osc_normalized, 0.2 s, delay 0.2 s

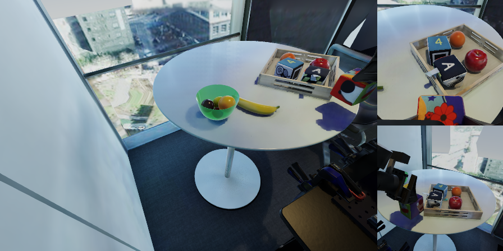R 350 -118 141, 86 -2 -52, -1 -100 1, 67. Camera 143 546 447, 66 -24 -71, -42 -90 -8

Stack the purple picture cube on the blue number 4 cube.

[0.242, -0.017, 0.118, 0.001, -0.002, 0.043, -0.65]
